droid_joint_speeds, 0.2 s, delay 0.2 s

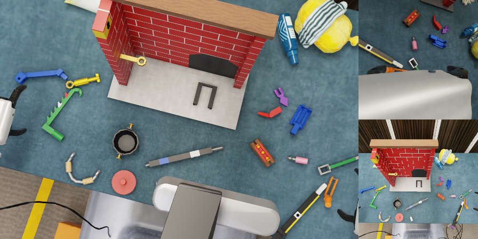R joints 3 -66 4 -93 -85 84 2, 318 -417 174, 43 41 -80, 90 -8 44, 102, tips -10 42 128, -11 159 136, -17 90 80, -35 89 75, -54 94 72. L joints -7 -68 -5 -91 81 84 12, 349 419 177, 47 -42 -78, 87 9 48, 102, tips 20 37 128, 20 154 137, 24 86 78, 40 87 71, 58 93 65. Camera 195 -17 1360, 17 4 -98, 21 -98 0

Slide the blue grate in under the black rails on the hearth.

[0.35, -0.12, 0.00, -0.02, -0.07, -0.21, -0.91, 0.58, -0.005, 0.063, 0.000, 0.000, -0.063, -0.002, 0.000, 0.000, 0.000, 0.000, 0.000, 0.000, 0.000, 0.000, 0.000, 0.00, 0.00, 0.00, 0.00, 0.00, 0.00, 0.00, 0.00, 0.000, 0.000, 0.000, 0.000, 0.000, 0.000, 0.000, 0.000, 0.000, 0.000, 0.000, 0.000, 0.000, 0.000, 0.000]
